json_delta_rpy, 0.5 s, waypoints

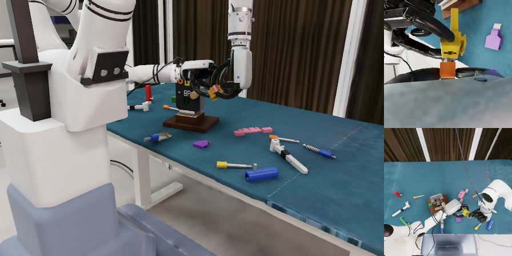R 324 -158 192, 3 81 -59, 6 -59 -80, 17, tips -9 100 116, -25 114 147, -24 69 86, -40 74 73, -55 78 62. L 351 -136 177, -30 -80 -52, 69 -56 47, 39, tips -12 92 124, 3 128 151, 10 72 83, 28 75 80, 45 79 71. Camera -314 -648 377, 70 63 -35, 67 -74 0

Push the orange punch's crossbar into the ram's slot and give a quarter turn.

{"right": {"position": {"x": 7.9, "y": 4.4, "z": -6.7}, "rotation": {"roll": 1.7, "pitch": -1.2, "yaw": 0.0}, "grip": 0.00, "thumb": {"thumb_x": -0.1, "thumb_y": -0.1, "thumb_z": 0.2}, "index": {"index_x": 0.0, "index_y": -0.3, "index_z": -0.1}}, "left": {"position": {"x": 0.0, "y": 0.0, "z": -0.1}, "grip": 0.00, "thumb": {"thumb_x": 0.1, "thumb_y": -0.6, "thumb_z": 0.9}, "index": {"index_x": 0.0, "index_y": -0.5, "index_z": -0.1}}}
